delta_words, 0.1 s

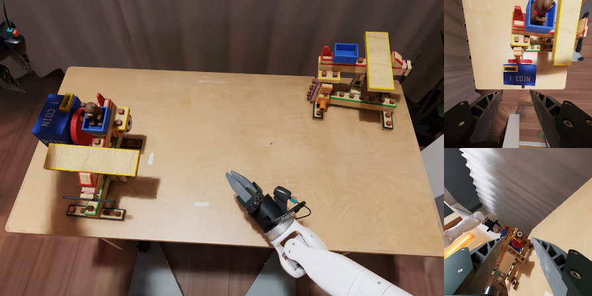R 25 691 290, -67 -19 72, 28 83 48, 49. L -462 532 466, 1 100 6, -8 7 -99, 48. Camera 829, 0 88 47, 100 0 0

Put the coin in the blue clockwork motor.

done
